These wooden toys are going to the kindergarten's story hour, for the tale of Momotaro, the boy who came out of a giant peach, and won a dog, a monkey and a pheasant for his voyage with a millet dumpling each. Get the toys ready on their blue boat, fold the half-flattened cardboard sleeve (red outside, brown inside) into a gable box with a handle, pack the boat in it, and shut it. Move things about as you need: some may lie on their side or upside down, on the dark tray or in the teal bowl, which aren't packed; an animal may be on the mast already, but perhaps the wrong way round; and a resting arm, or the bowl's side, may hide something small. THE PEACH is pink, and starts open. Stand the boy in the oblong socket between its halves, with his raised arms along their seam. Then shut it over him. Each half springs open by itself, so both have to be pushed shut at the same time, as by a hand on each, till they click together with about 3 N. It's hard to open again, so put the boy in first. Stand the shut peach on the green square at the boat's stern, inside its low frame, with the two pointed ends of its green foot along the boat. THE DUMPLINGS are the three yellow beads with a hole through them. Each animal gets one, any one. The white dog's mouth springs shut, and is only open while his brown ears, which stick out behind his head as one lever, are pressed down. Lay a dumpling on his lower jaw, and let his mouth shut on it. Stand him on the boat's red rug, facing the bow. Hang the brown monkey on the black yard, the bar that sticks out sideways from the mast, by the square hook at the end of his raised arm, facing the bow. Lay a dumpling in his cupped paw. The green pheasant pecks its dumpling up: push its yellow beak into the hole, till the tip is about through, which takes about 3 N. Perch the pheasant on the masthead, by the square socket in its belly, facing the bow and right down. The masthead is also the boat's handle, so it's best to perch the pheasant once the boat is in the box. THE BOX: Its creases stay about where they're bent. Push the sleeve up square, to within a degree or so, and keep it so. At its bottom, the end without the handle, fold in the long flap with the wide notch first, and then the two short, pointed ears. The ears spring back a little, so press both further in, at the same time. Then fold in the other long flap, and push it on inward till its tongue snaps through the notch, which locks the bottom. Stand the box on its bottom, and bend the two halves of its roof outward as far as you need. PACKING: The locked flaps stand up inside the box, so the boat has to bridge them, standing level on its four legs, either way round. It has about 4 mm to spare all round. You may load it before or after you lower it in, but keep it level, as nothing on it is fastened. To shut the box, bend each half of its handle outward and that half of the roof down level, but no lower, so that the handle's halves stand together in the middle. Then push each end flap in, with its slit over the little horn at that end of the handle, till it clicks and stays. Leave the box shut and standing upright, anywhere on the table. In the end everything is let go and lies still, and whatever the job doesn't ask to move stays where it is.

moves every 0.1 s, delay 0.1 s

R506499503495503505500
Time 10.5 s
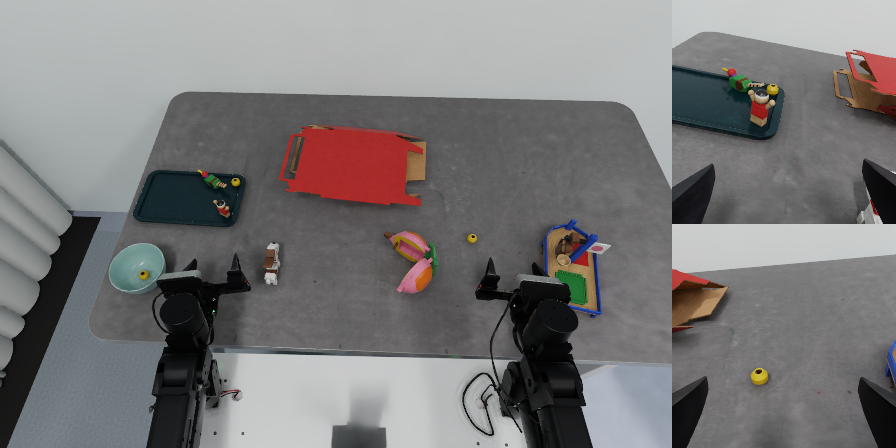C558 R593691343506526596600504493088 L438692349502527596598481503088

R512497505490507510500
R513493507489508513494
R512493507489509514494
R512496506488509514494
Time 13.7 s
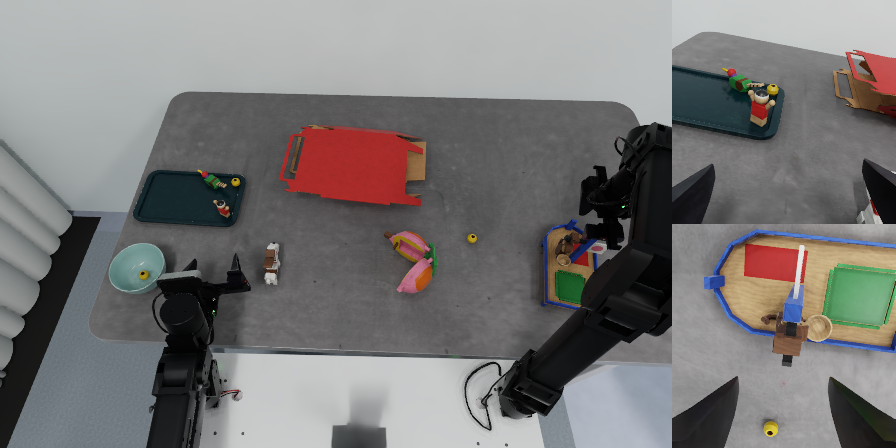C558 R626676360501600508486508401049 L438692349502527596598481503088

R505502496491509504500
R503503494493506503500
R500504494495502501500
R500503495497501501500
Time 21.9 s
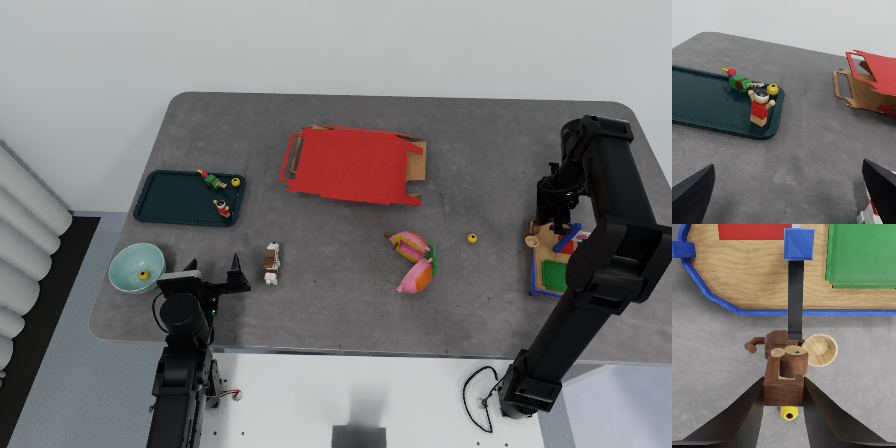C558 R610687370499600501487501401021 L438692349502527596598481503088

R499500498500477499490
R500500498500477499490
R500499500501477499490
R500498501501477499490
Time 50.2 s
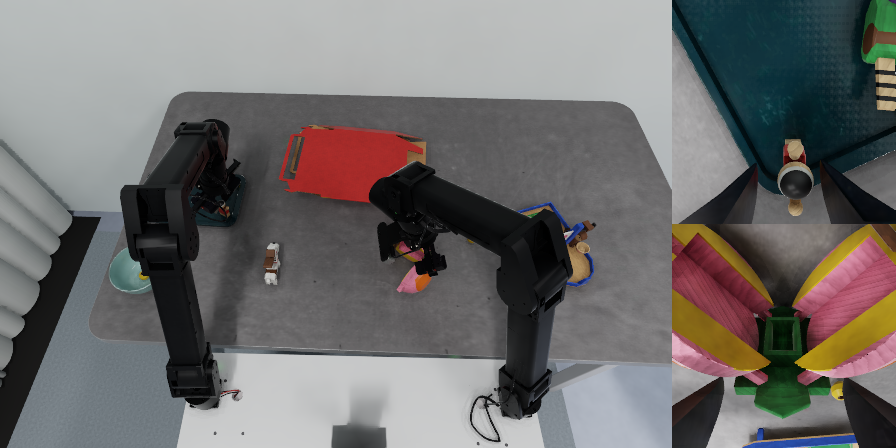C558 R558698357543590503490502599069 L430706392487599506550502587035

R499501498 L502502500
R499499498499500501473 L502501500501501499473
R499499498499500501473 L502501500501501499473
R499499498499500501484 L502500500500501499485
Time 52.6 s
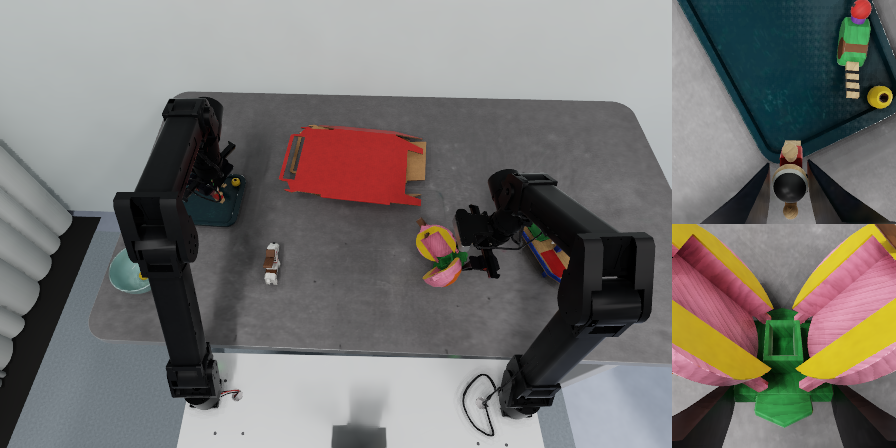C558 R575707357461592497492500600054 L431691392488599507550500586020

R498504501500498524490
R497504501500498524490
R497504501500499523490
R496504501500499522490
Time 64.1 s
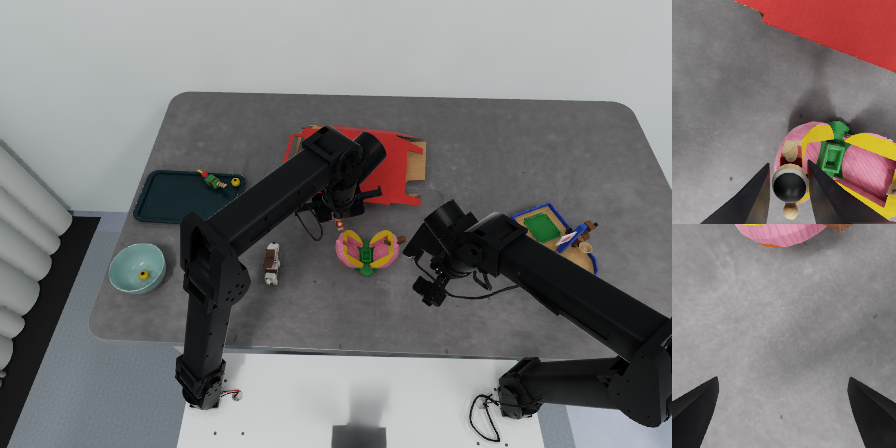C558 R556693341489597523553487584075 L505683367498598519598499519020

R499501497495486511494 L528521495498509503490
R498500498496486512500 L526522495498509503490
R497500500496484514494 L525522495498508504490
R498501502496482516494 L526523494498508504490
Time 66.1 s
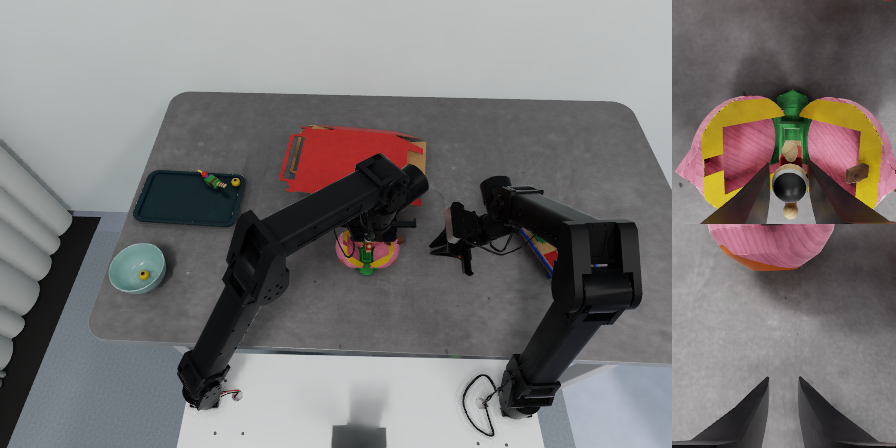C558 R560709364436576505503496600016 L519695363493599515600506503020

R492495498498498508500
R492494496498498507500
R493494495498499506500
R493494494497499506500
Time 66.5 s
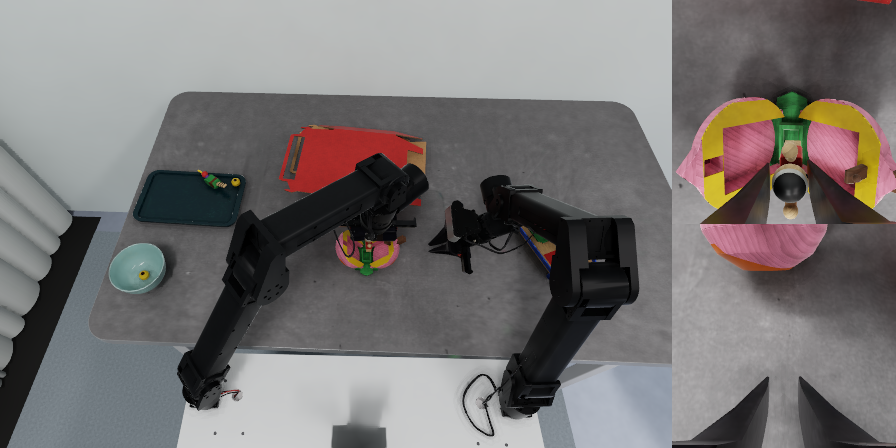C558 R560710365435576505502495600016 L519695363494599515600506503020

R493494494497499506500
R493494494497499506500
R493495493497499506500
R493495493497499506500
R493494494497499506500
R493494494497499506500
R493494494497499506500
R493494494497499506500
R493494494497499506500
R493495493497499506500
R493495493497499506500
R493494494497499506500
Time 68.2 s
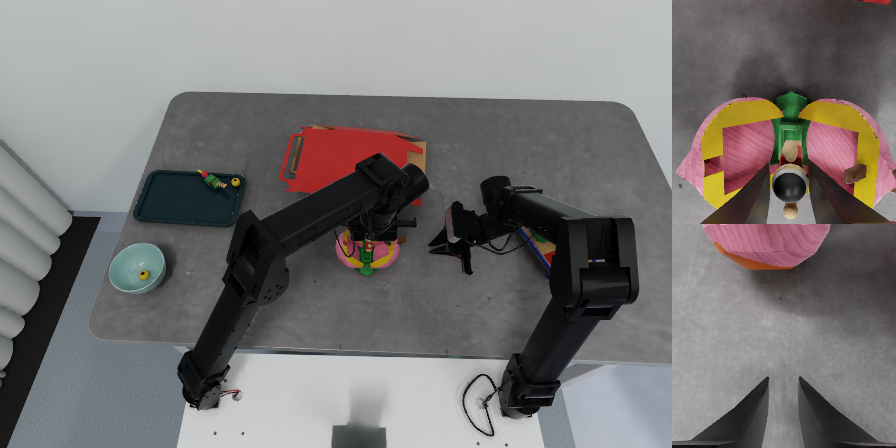C558 R560710365435575505502494600016 L519695363494599515600506503020

R493494494497500506500
R493495493497500506500
R493495494497499506500
R493493495497499506500
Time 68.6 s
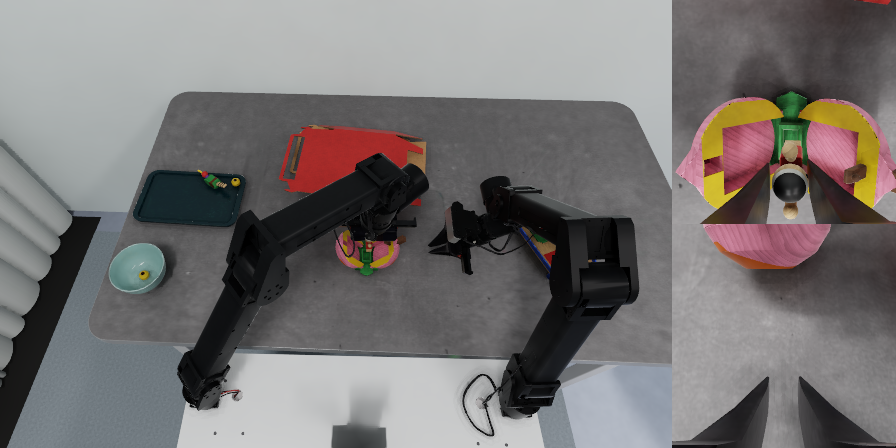C558 R560710365435576505502495600016 L519695363494599515600506503020

R493493495497499506500
R493495493497499506500
R493495493497499506500
R493495494497500506500
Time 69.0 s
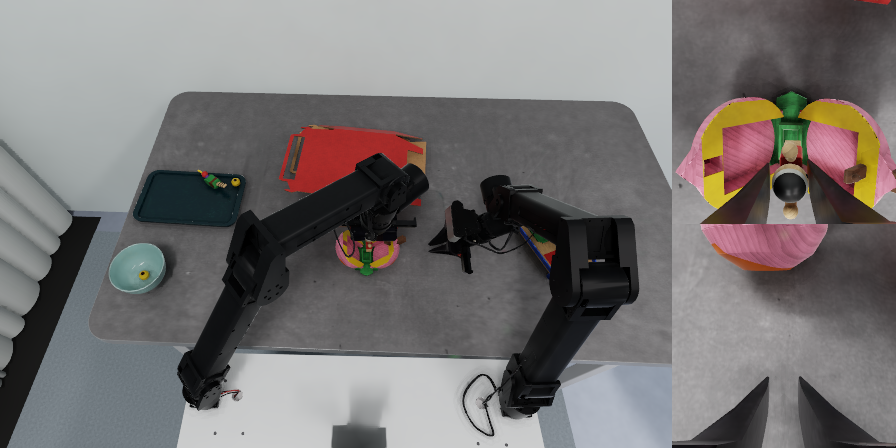C558 R560710365435576505501495600016 L519695363494599515600506503020

R493494494497500506500
R493494494497499506500
R493493495497499506500
R493493495497499506500
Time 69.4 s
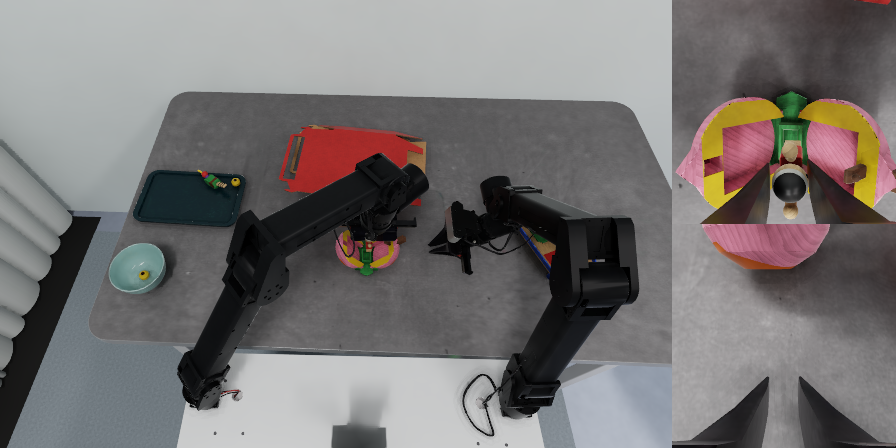C558 R560710365435575505502494600016 L519695363494599515600506503020

R493494493497500506500
R493495493497500506500
R493494494497499506500
R493493496497499506500
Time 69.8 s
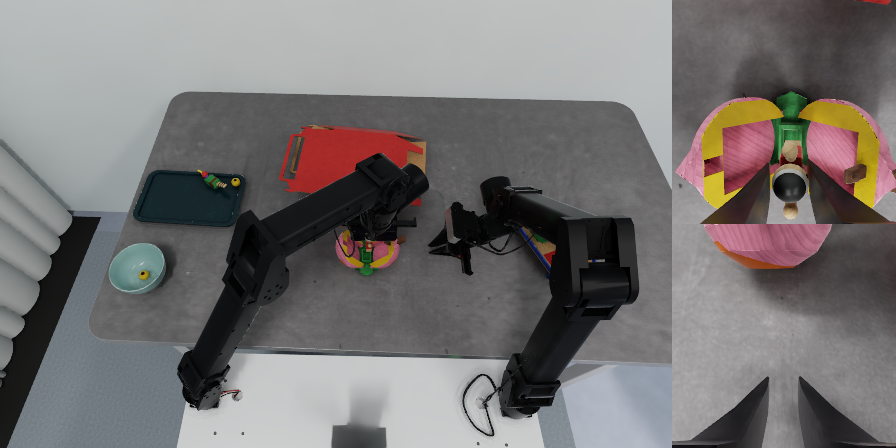C558 R560710365435576505502495600016 L519695363494599515600506503020

R493493495497499506500
R493495493497499506500
R493495493497499506500
R493494493497500506500
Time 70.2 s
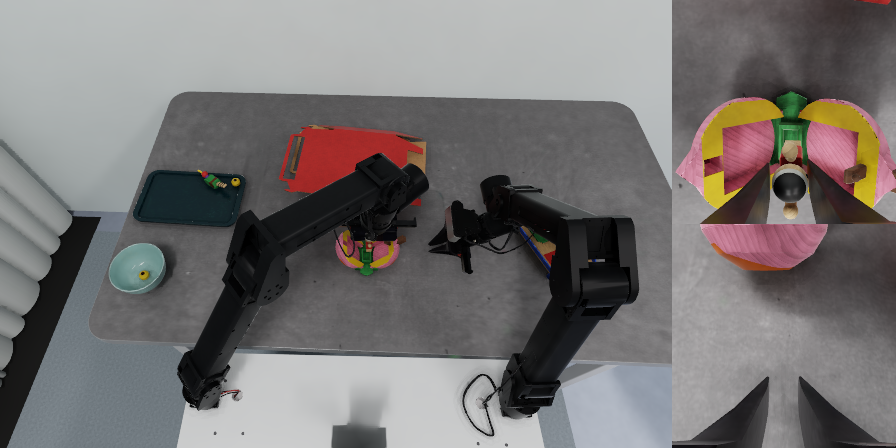C558 R560710365435576505502495600016 L519695363494599515600506503020

R493494494497500506500
R493493495497499506500
R493493495498499506500
R493494494497499506500
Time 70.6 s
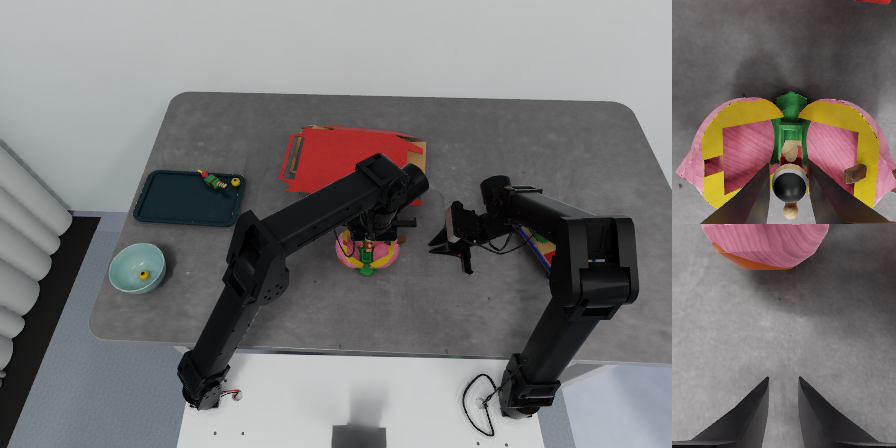C558 R560710365435576505502494600016 L519695363494599515600506503020

R493494494497500506500
R493494494497500506500
R493494494497499506500
R493493495497499506500
R493493495497499506500
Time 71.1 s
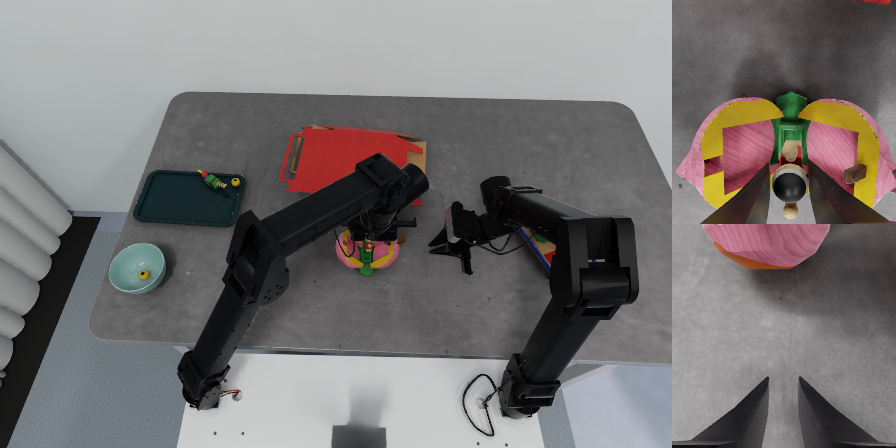C558 R560710365435575505502494600016 L519695363494599515600506503020

R493494493497499506500
R493495493497499506500
R493495494497499506500
R493494494497500506500
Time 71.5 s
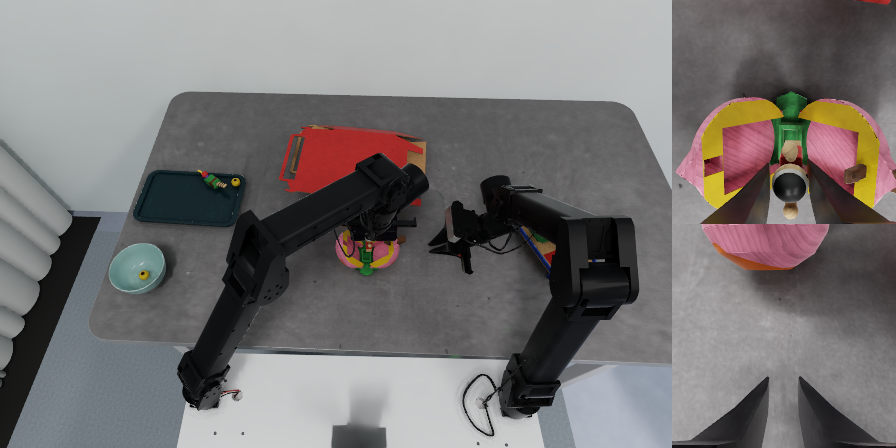C558 R560710365435576505501495600016 L519695363494599515600506503020

R493494494497500506500
R493494494497499506500
R493493495498499506500
R493493495497499506500
R493494494497500506500
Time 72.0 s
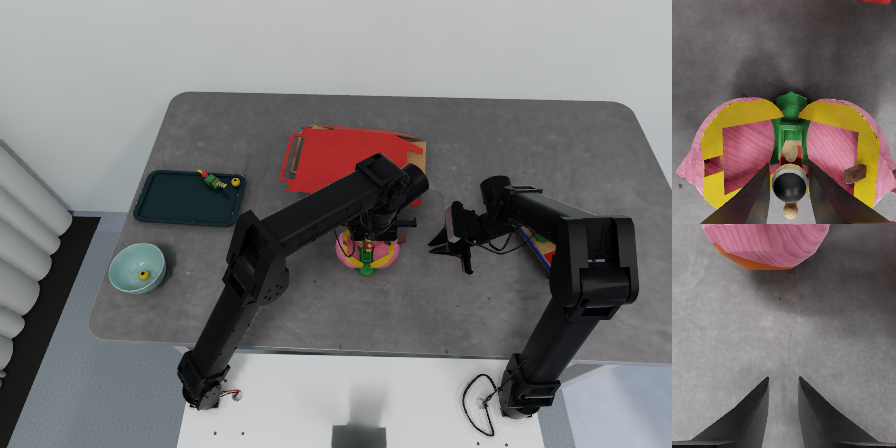C558 R560710365435576505501495600016 L519695363494599515600506503020

R493494494497500506500
R493494494497499506500
R493493495498499506500
R493493495497499506500
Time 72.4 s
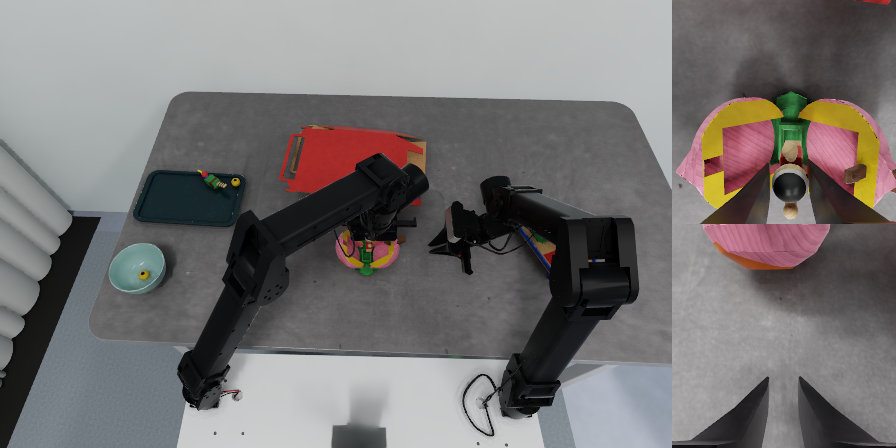C558 R560710365435576505501495600016 L519695363494599515600506503020

R493494494497500506500
R493494494497500506500
R493494494497499506500
R493493495498499506500
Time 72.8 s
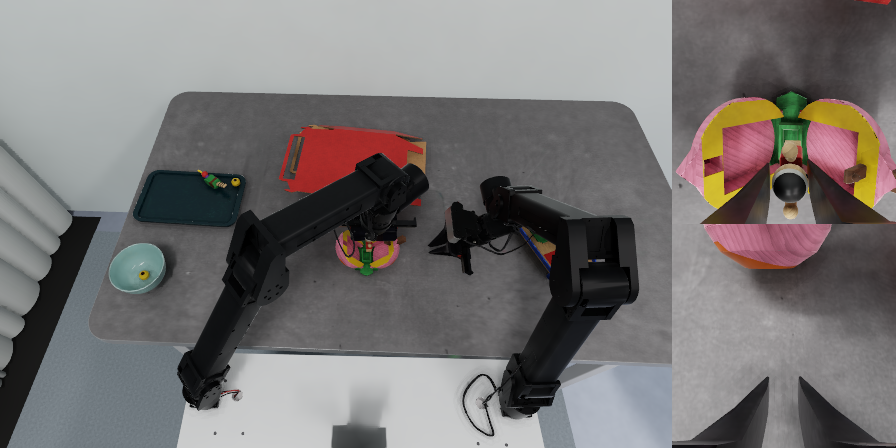C558 R560710365435576505501495600016 L519695363494599515600506503020

R493493495498499506500
R493494494497500506500
R493494495497500506500
R493493495497499506500
R493493495497499506500 L499506499500502500490
R493494494497499506500 L498512498500503500490
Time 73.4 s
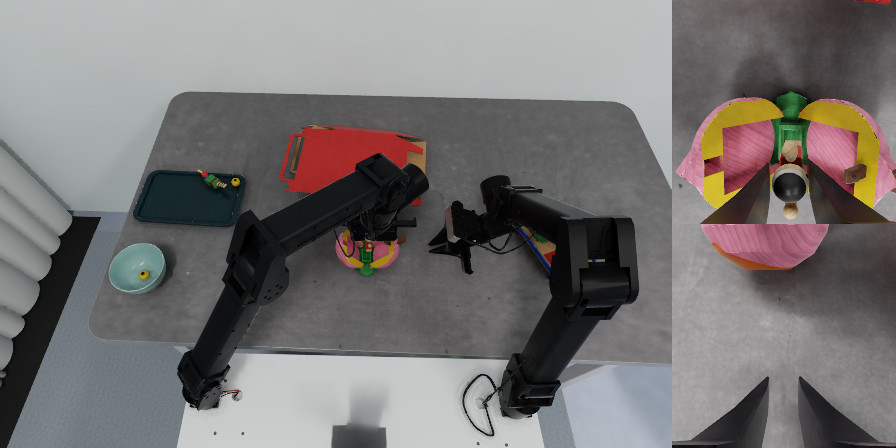C558 R560710365435575505502494600016 L519696363494599515600506502020

R493495493497499506500 L500517500
R493495493497500506500 L501517501
R493494494497500506500 L501513501
R493493495497499506500 L500511501
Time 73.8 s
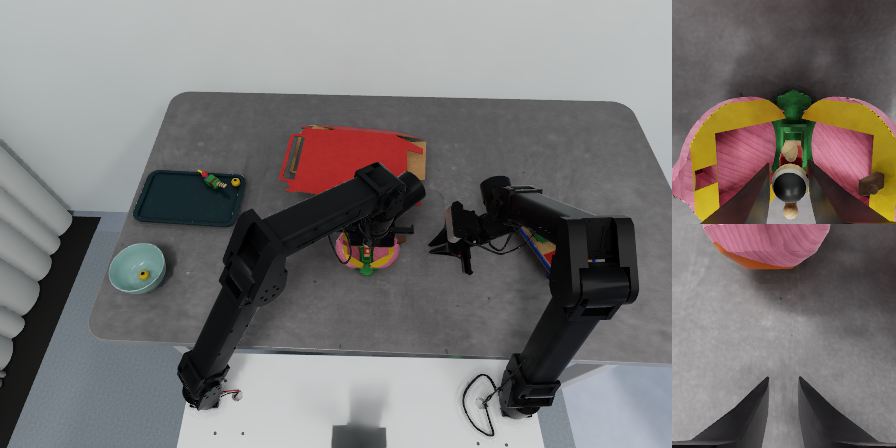C558 R560710365435576505502495600016 L518701362493599515600507500020

R493493495497499506500 L500509502
R493494494497499506500 L500509502
R493495493497499506500 L499509502
R493495493497499506500 L499510501
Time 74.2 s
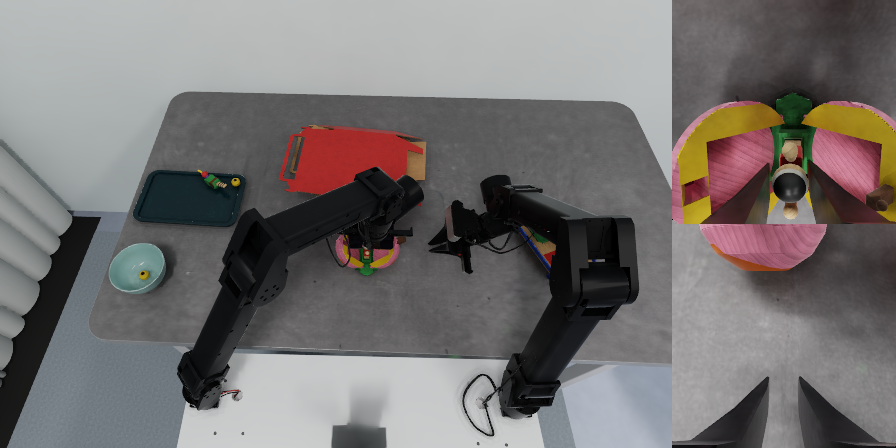C558 R560710365435575505502494600016 L518704363494599515600506500020

R493494493497500506500 L500510501
R493494494497500506500 L500507501
R493494495497499506500 L500505501
R493493495497499506500 L500504501500500500514
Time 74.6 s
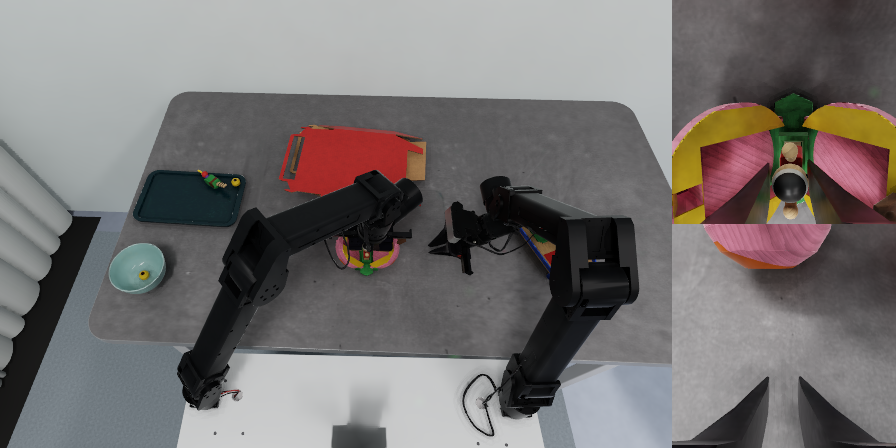C558 R560710365435576505502494600016 L518705363494599515600506500020

R493493494497499506500 L499504501500500500508
R493494493497499506500 L499504501
R493495493497500506500 L499503500
R493495494497500506500 L499502500
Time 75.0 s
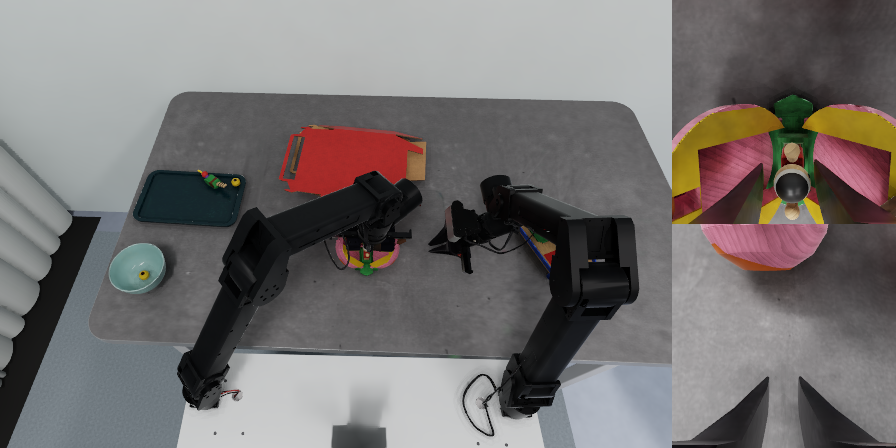C558 R560710365435576505501495600016 L518706363494599516600506500028

R493493495497499506500 L499502500
R493493495497499506500 L499502500
R493494494497499506500 L499502500
R493495493497499506500 L499502500
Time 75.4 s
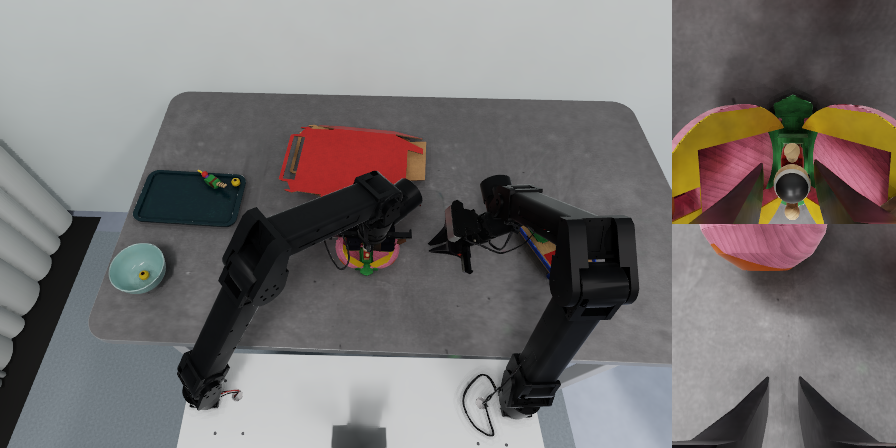C558 R560710365435575505502494600016 L518706363494599516600506500028

R493495493497499506500 L499502500
R493494494497500506500
R493494494497500506500
R493494494497499506500
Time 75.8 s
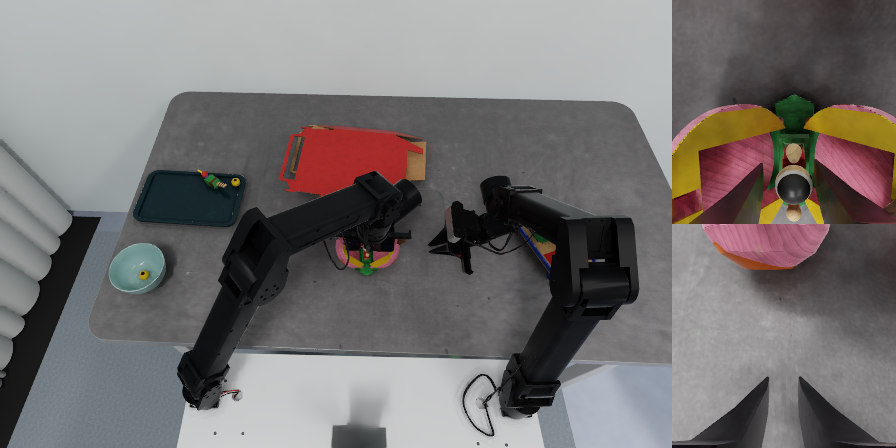C558 R560710365435576505502495600016 L518706363494599515600506500028

R493493495497499506500
R493493495497499506500
R493494493497500506500
R493495493497500506500
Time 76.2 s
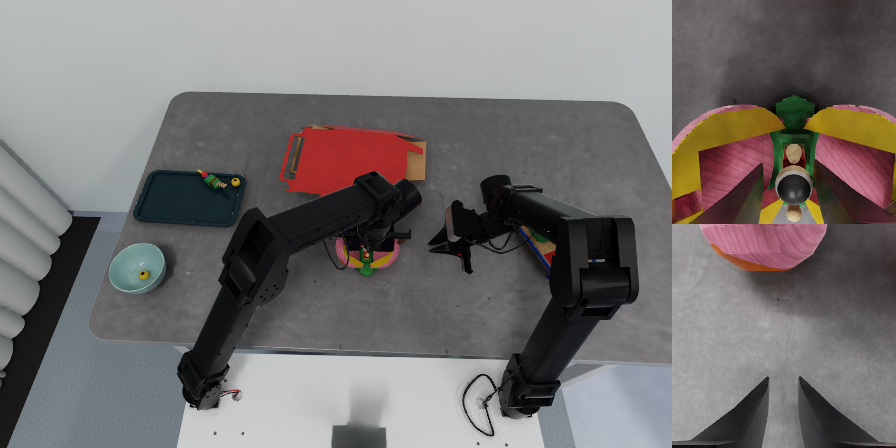C558 R560710365435576505502495600016 L518706363494599515600506500028

R493494494497499506500
R493493496498499506500
R493493495497499506500
R493494494497499506500
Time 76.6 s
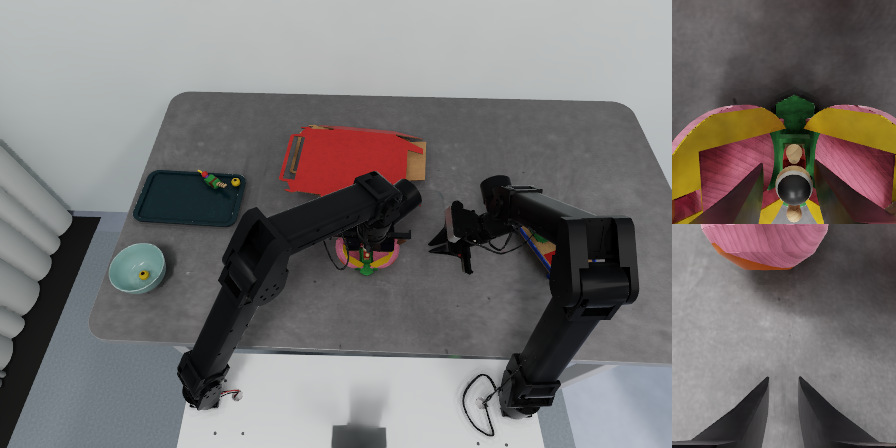C558 R560710365435575505502494600016 L518706363494599515600506500028

R493494493497499506500
R493495493497500506500
R493494494497500506500
R493493495497499506500
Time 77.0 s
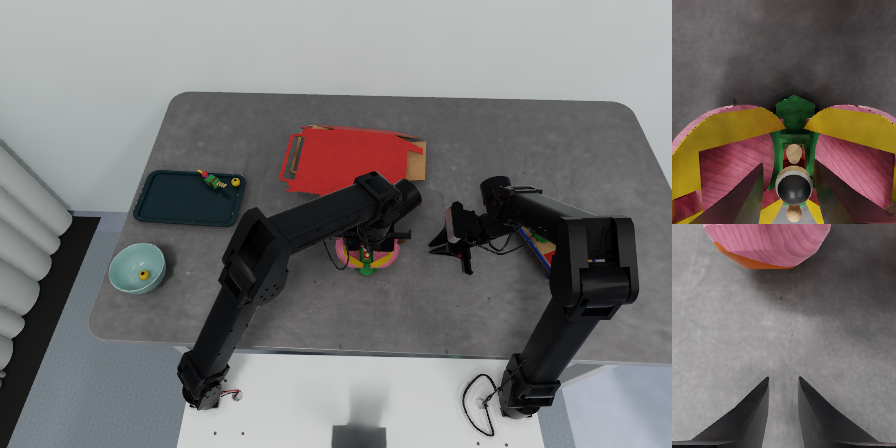C558 R560710365435576505502495600016 L518706363494599515600506500028

R493493495497499506500
R493494494497499506500
R493494493497499506500
R493495493497500506500
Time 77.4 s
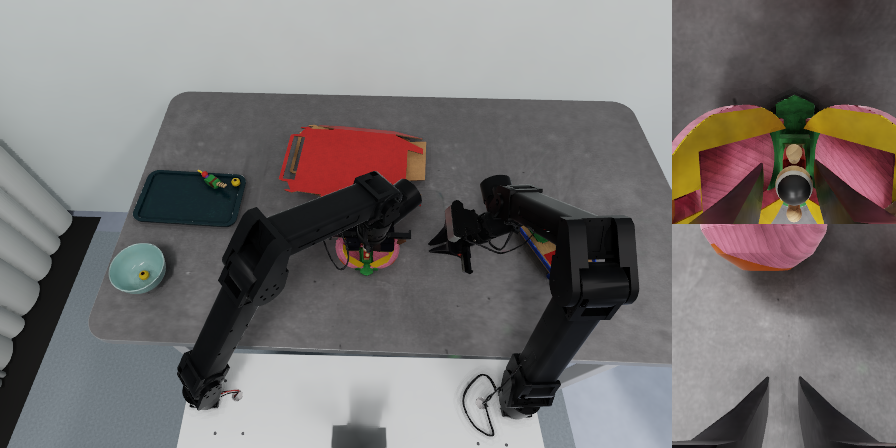C558 R560710365435575505502494600016 L518706363494599515600506500028

R480493490496499507500 L502486496
R466490488496499508500 L503471493
R459488488496498509500 L496463490497505500500
R462488489496499509500 L488463487494508499500
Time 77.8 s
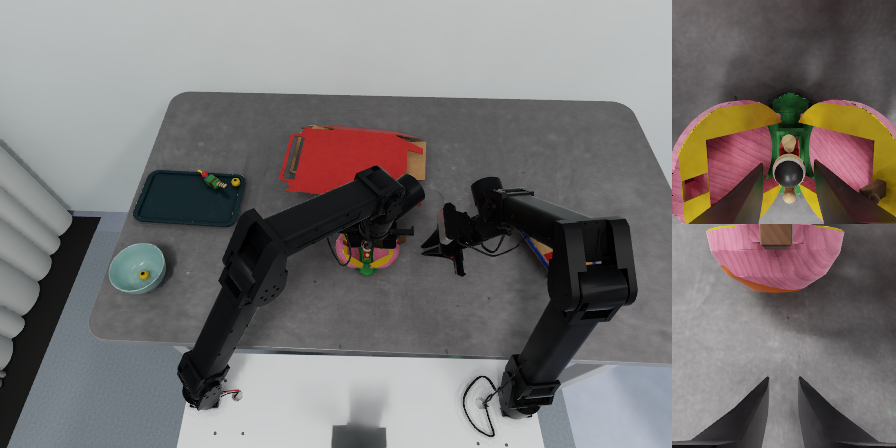C558 R552709363433574503500495600016 L519698362495599515600505498028

R474490491496500508500 L488475490494507499500
R485491493496500507500 L485487489493511498500
R492493494496500506500 L482493486491516497500
R493493493496499506500 L479492485490519494500
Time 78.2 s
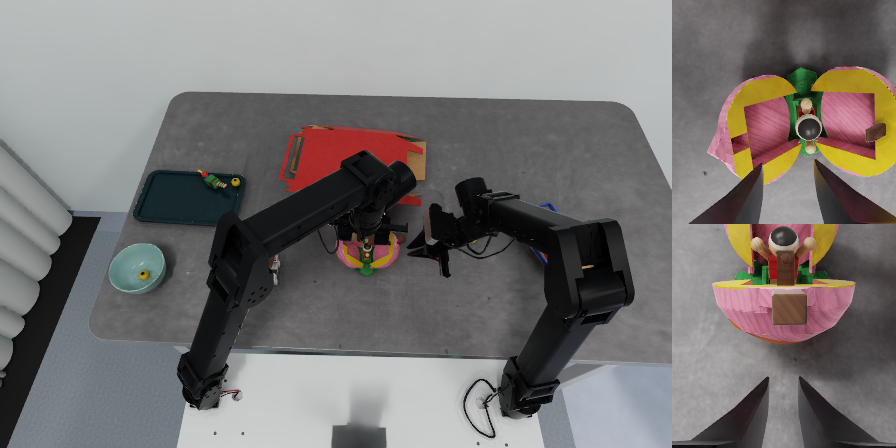C558 R547709363432573504501496600016 L512692358498600506599503484028

R493493493497499506500 L478492485491519492500
R493493493497499506500 L480493485493520490500
R493493494497498506500 L482493487494520489500
R494493494497498506500 L485494490496520488500
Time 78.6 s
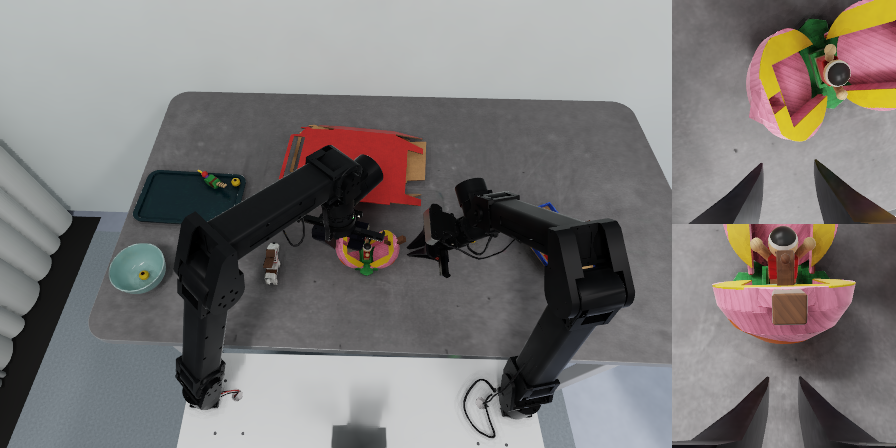C558 R547709363432573504502496600016 L502690354508600495592491463028

R494493493497498506500 L486496491497520487500
R494495492496499505500 L489499493499520486500
R494495492496499505500 L490500495499520485500
R494494493497498505500 L493502499500520484495
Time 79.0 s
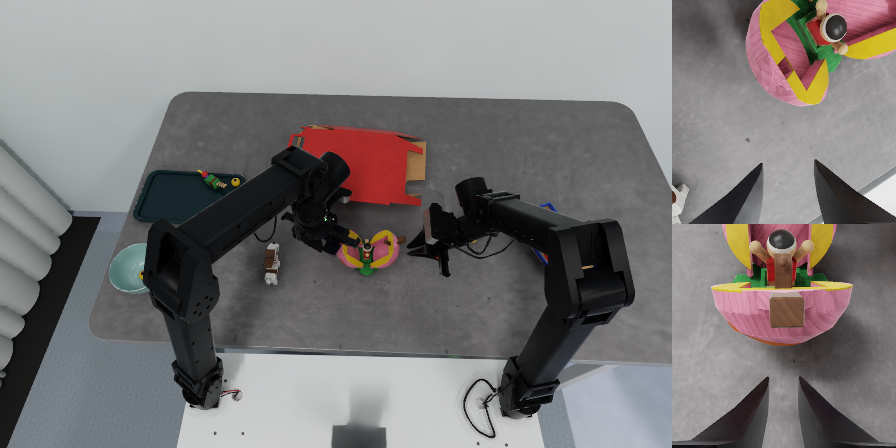C558 R547708363431573504502496600016 L495690352520597488579477444028

R494494493497498505500 L495504501500520484495
R494494493497499505500 L499507503501519483495
R494495492496499505500 L501508505502519483500
R494494493497498505500 L503511508503519483500
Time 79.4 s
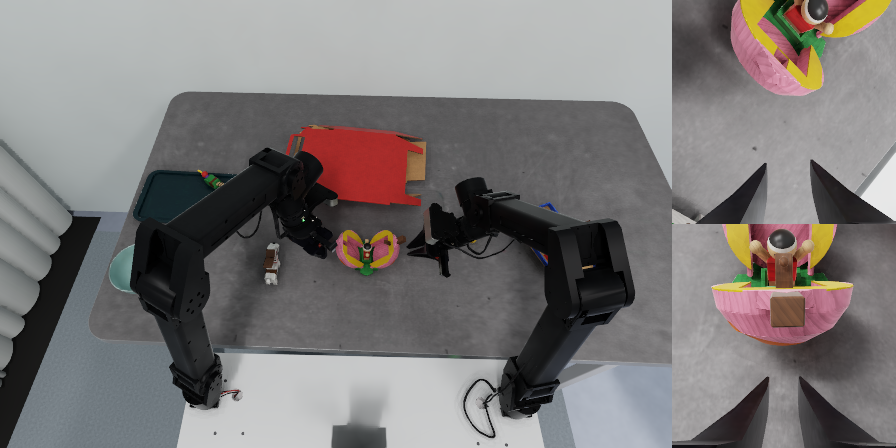C558 R547709363431573504502496600016 L492694353534592482560464428023

R494494494497498505500 L504513510503518482500
R494494493497499505500 L505514511505517481500
R494495492496499505500 L506514512506516481500
R494495493497498505500 L507506507505511487500
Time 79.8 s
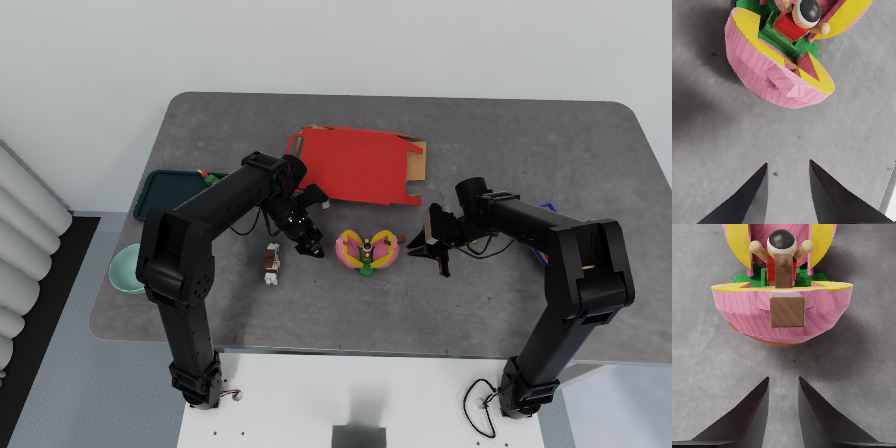C558 R547709363431573504502496600016 L492701358547585478537458417022

R494494494497498505500 L507505506505509488494
R494494493497498505500 L506505506505508487494
R494495493496499505500 L505507507505508487500
R494495492496499505500 L505502504504505490500
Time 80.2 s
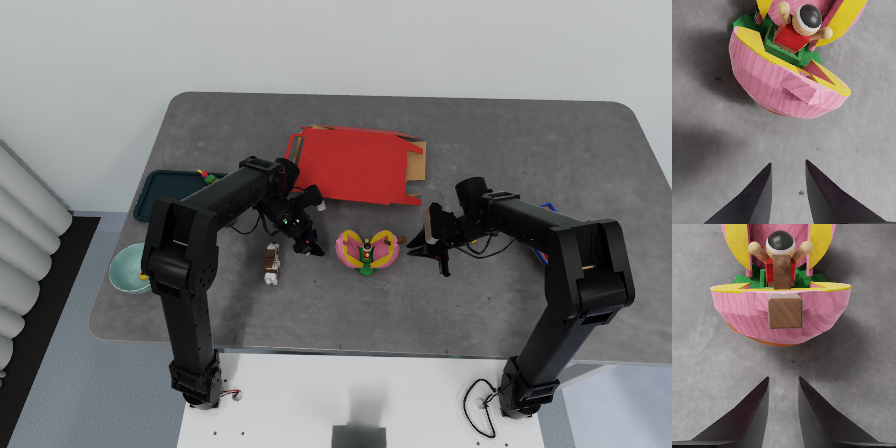C558 R547708363431573504502496600016 L493705361555581478524460411017

R494495492496498505500 L506500502503504491500
R494495493497498505500 L505501503503504491500
R494495493497498505500 L504502504503504491500
R494495492496499505500 L504502503503504491500
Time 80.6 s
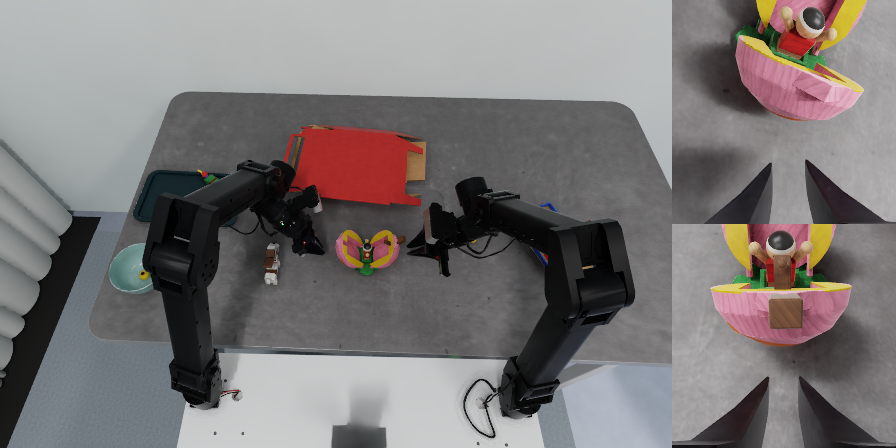C558 R547708363431573504502496600016 L493707363559578479517463409017

R494495493497499505500 L505501503503505491500
R494495493497498505500 L505501502503504492500
R494494494497498505500 L505499501502503494500
R494494494497499505500 L505496500501501495500
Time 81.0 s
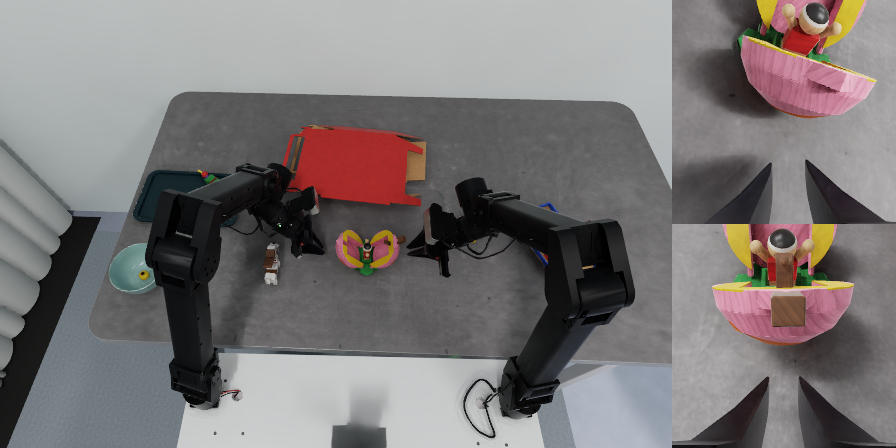C558 R547708363431573504502496600016 L493709364563575480511466407017

R494495492496499505500 L504495499499501496500
R494495493496498505500 L504495498499500496500
R494494493497498505500 L504495498499500497500
R494495492497498505500 L504495499499500497500
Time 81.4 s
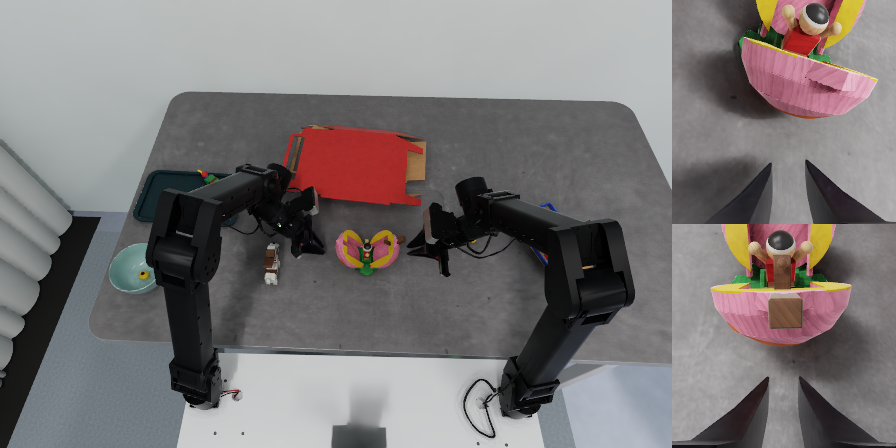C558 R547708363431573504502496600016 L493709364563575480510466406017

R494496492496499505500 L504495499499500497500
R494494493497499505500 L504494499499500497500
R494494494497498505500 L504494499499500497500
R494494494497498505500 L504495498499500497500
R494494493497499505500 L504495498499500497500
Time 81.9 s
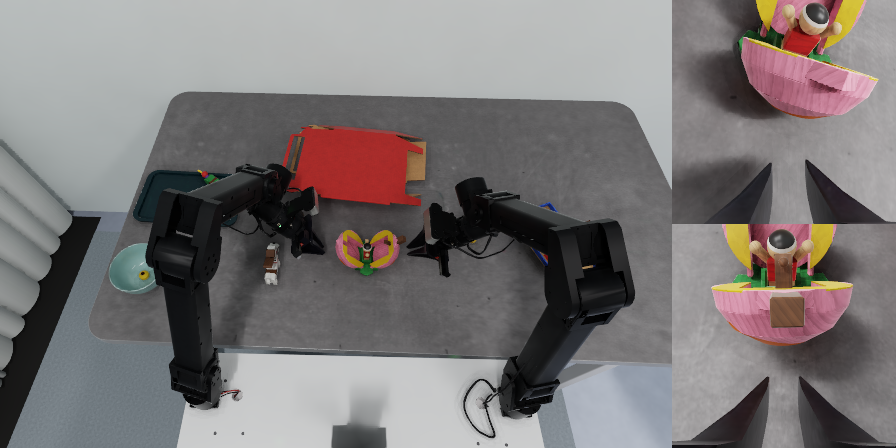C558 R547708363431573504502496600016 L493709364563575480510466406017

R494495492496499505500 L504495499499500497500
R494495493497498505500 L504495498499500497500
R494494494497498505500 L504495498499500497500
R494494493497498505500 L504495499499500497500
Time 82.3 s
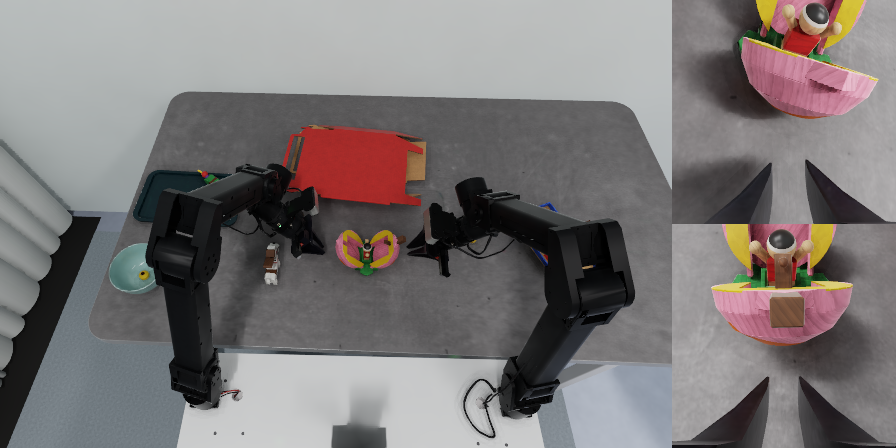C558 R547708363431573504502496600016 L493709364563575480510466406017

R494495492497499505500 L504495498499500497500
R494495492496499505500 L504495498499500497500
R494494494497498505500 L504495498499500497500
R494494494497498505500 L504495499499500497500
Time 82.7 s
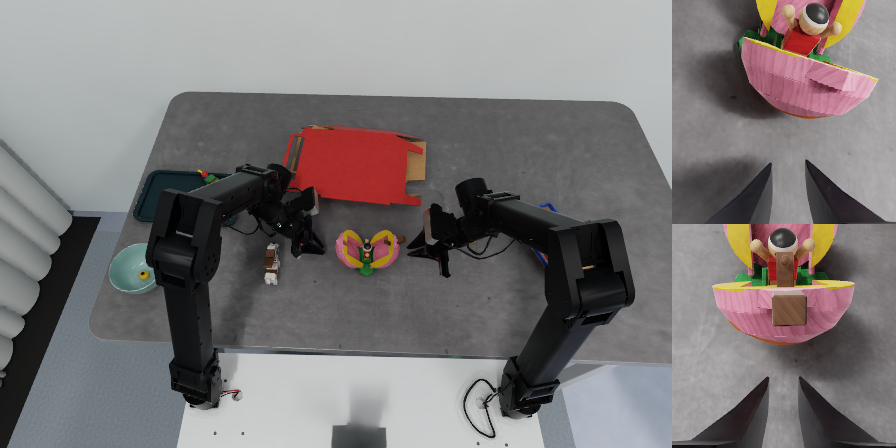C558 R547708363431573504502496600016 L493709364563575480510466406017

R494495492496498505500 L504495499499500497500
R494495492496498505500 L503495499
R494495492496498505500 L503496499
R494495492497499505500 L503496499
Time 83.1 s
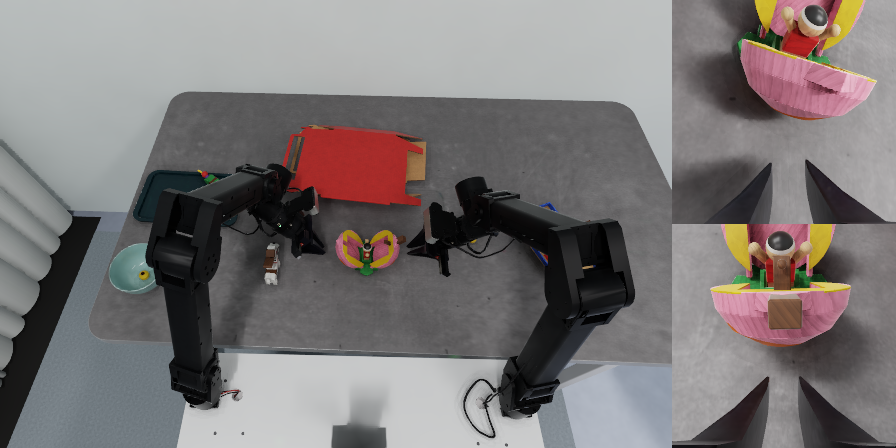C558 R547708363431573504502496600016 L493709364564574480510466406017

R494496492497499505500 L503496499
R494495493497498505500 L503496499
R494493494497498505500 L503496499
R494494494497498505500 L503496499
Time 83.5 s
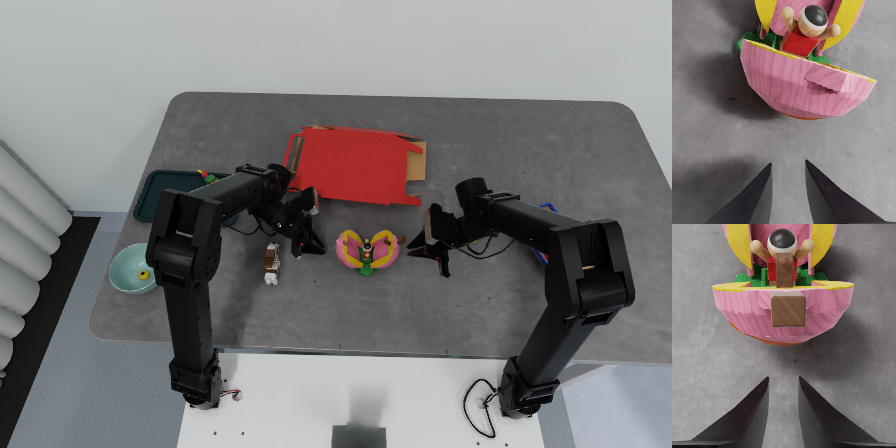C558 R547708363431573504502496600016 L493709364564574480510466406017

R494495492496499505500 L503496499
R494495492496499505500 L502497499
R494495493497498505500 L502497499
R494495493497498505500 L501498500
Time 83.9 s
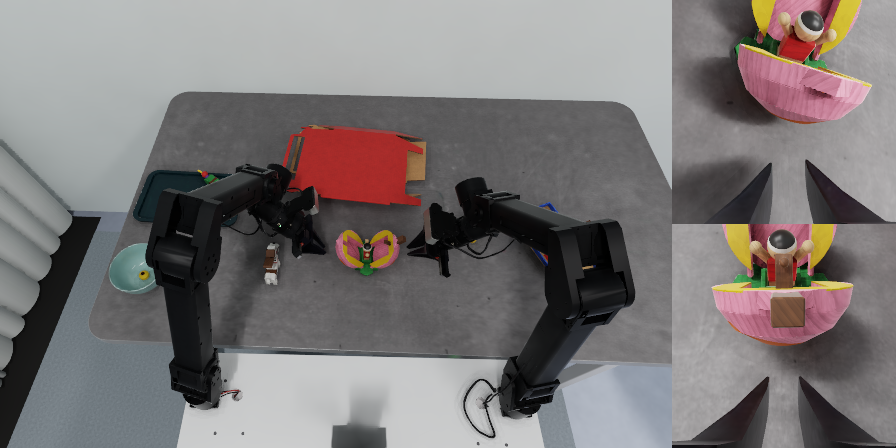C558 R547708363431573504502496600016 L494709364565573479509465407017

R494495493497498505500
R494495493497499505500
R494495493497499505500
R494494494497498505500
R494493494497498505500
R494494493497498505500
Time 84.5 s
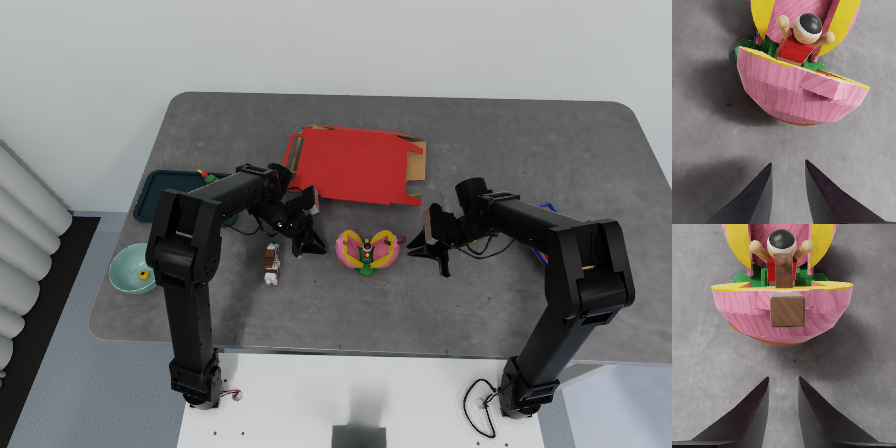C558 R547708363431572504502496600016 L494708364565573479509465407017

R494495492496498505500
R494495492496498505500
R494495492496499505500
R494496492496499505500
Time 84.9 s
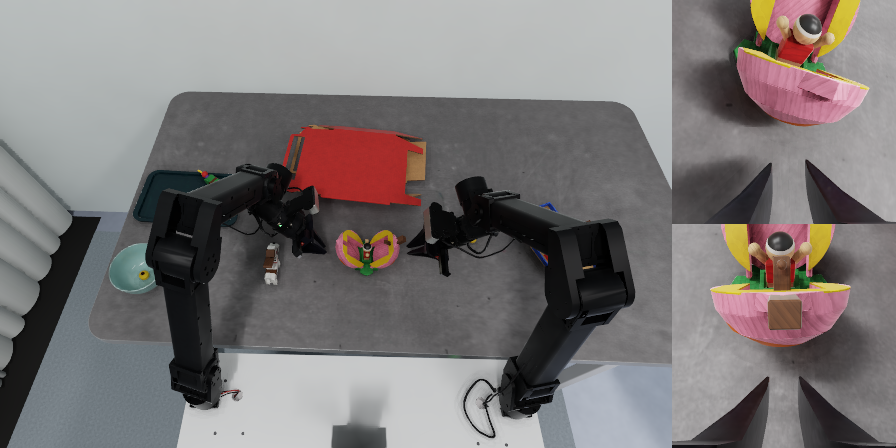C558 R547708363431573504502496600016 L494708364565573479509465407017

R494496493497498505500
R494495494497498505500
R494494494497499505500
R494495493497499505500
R494495493497498505500
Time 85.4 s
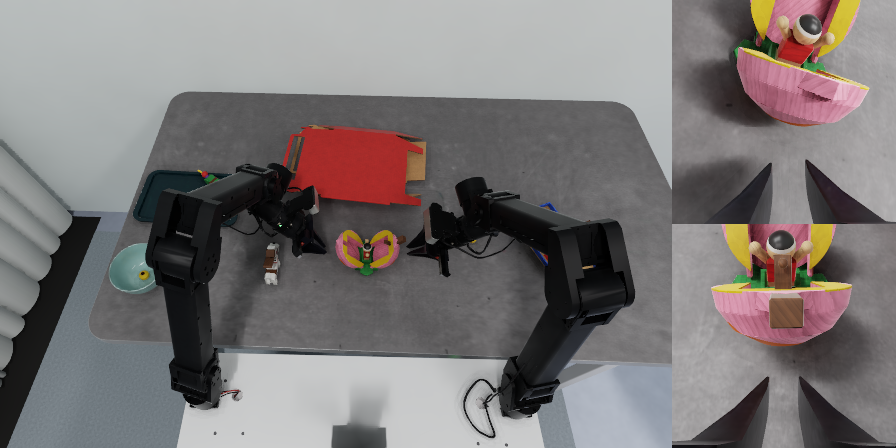C558 R547708363431573504502496600016 L494708364565573479509465407017

R494494494497498505500
R494494493497498505500
R494495492496499505500
R495495492496499505500
